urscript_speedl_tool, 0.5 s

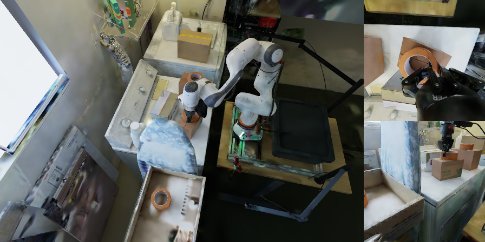R 45 1102 679, 0 100 3, -18 3 -98, 20. Camera 1257, -1 85 52, 100 1 0

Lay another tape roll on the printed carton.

speedl(in_tool([0.000, 0.000, 0.000, -0.01, 0.00, 0.00]), a=5)
rq_move(255)
